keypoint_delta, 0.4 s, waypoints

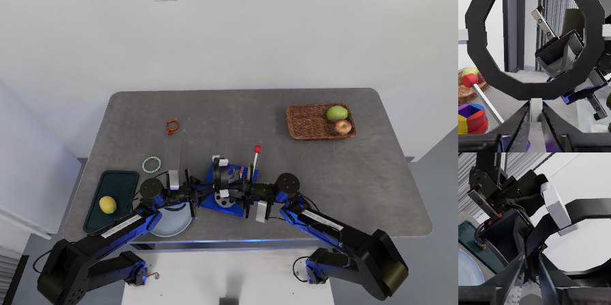R -37 713 319, -100 -6 7, 9 -76 64, 13. L -62 737 338, 98 -1 22, 22 -9 -97, 9. Camera 986, -2 85 53, 100 3 0

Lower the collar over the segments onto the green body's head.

R504501498501496498500503492 L500500501498499506502497489
